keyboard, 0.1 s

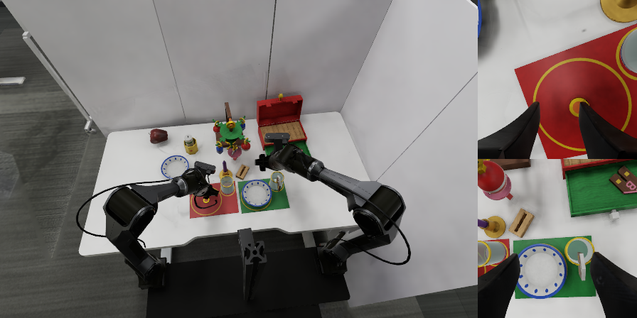R 108 782 494, -11 88 47, 99 8 7, 70. L -165 919 448, -9 96 26, 96 15 -23, 38. Camera 975, -1 84 55, 100 1 0

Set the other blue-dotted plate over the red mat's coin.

L> a13 r2 w14 i1 e3 j7 x8
